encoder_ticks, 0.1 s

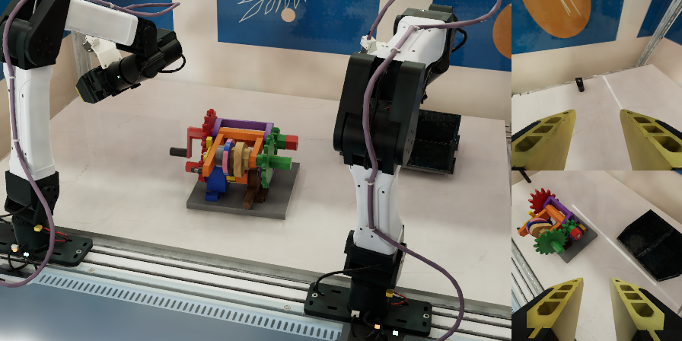R joints -10 69 68 -64 -35 -50, 270 -254 230, 44 50 -75, 75 -67 -1, 33. L joints -18 100 72 -57 -62 -86, 350 343 172, 31 83 -47, 94 -33 5, 56. Camera -816 -344 756, 82 23 -52, 27 -96 0
1930,2833,2827,1318,1654,1481,33,1840,3182,2872,1397,1347,1071,56

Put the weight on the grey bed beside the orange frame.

1930,2833,2827,1318,1654,1481,34,1920,3220,2842,1466,1376,1099,56
